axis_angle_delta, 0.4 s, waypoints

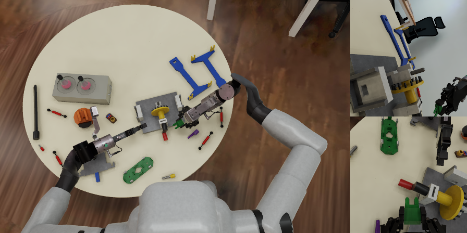R 406 -51 117, -19 72 -67, 85 46 25, 25. L 416 118 87, 40 -89 -23, -23 -34 91, 37. Camera 63 -4 1176, 33 -2 -94, -11 -99 -2

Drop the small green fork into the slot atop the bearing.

right position: 0.1 4.3 5.0; rotation: -0.45 -0.74 0.51 29.5; gripper: 0.0
left position: 0.0 0.0 0.0; rotation: 0.17 0.87 -0.47 0.1
